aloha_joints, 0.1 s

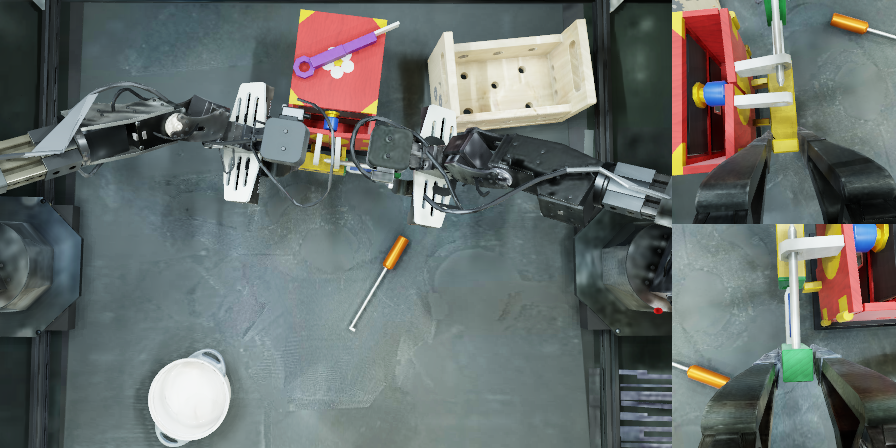R joints -23 -3 36 19 25 -30, 130 -85 120, 8 53 -84, 99 -14 1, 19. L joints 29 4 29 -45 30 71, 149 50 125, -8 -63 -78, -99 14 -1, 17. Camera 3 4 952, 7 -2 -100, 0 -100 2
[0.510, 0.075, 0.514, -0.790, 0.522, 1.240, 0.29, -0.407, -0.052, 0.636, 0.334, 0.432, -0.521, 0.32]

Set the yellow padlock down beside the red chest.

[0.513, 0.075, 0.513, -0.790, 0.521, 1.235, 0.00, -0.424, -0.105, 0.694, 0.351, 0.428, -0.546, 0.00]
